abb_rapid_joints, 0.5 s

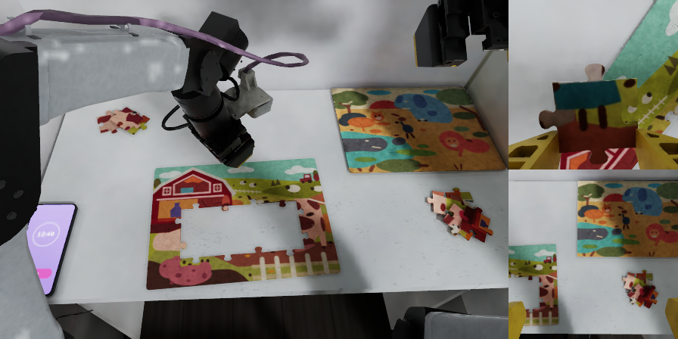R joints -12 77 98 -83 -6 -12, 277 -270 321, 49 0 -87, 2 -100 1, 94. L joints -30 109 79 -44 6 20, 347 10 75, 18 -22 -96, -78 -63 0, 49. Camera -37 -8 571, 56 -4 -83, -5 -100 2
T_ROB_R: MoveAbsJ [-11.7,76.6,98.2,-82.8,-5.9,-11.5], vmax, fine, tool0;
T_ROB_R: g_MoveTo 94.4;
T_ROB_L: MoveAbsJ [-30.1,109.1,78.7,-44.2,5.6,20.2], vmax, fine, tool0;
T_ROB_L: g_MoveTo 49.1;

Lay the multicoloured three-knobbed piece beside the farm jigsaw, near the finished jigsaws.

T_ROB_L: MoveAbsJ [-39.5,110.6,84.6,-46.0,7.2,21.7], vmax, fine, tool0;
T_ROB_L: g_MoveTo 44.6;
